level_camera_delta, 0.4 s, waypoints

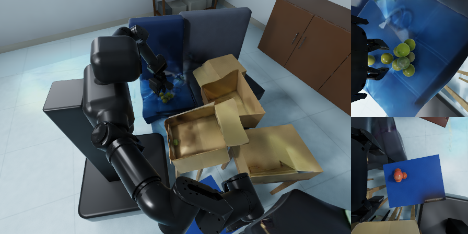R 210 911 146, 0 100 0, -30 0 95, 105. L -121 1102 1060, 0 100 0, -67 0 -74, 57. Camera 1126, 0 80 60, 100 0 0

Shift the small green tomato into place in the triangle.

R500500500 L502501500500500500476
